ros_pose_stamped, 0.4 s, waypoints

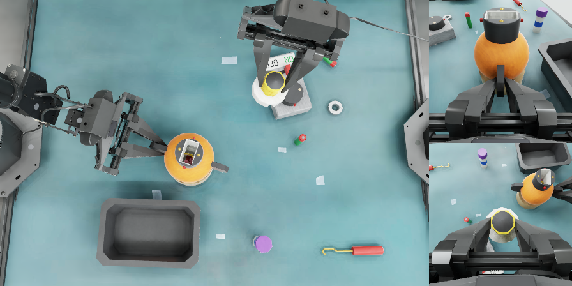R 68 -71 217, -67 18 -72, 20 98 6, 31. L -14 130 71, -25 -88 -40, -96 28 -2, 10. Camera -151 35 781, 20 -2 -98, 0 -100 2
right_pose: {position: {x: 0.0677, y: -0.0711, z: 0.2171}, orientation: {x: -0.085, y: -0.922, z: -0.064, w: 0.371}}
right_gripper: {position: 0.0313}
left_pose: {position: {x: -0.0136, y: 0.1301, z: 0.0707}, orientation: {x: 0.499, y: -0.672, z: 0.336, w: 0.433}}
left_gripper: {position: 0.0097}

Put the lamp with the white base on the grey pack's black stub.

right_pose: {position: {x: 0.1081, y: -0.1315, z: 0.1323}, orientation: {x: 0.019, y: -0.926, z: 0.001, w: 0.378}}
right_gripper: {position: 0.0000}
left_pose: {position: {x: -0.0138, y: 0.1301, z: 0.0708}, orientation: {x: 0.498, y: -0.672, z: 0.336, w: 0.433}}
left_gripper: {position: 0.0000}
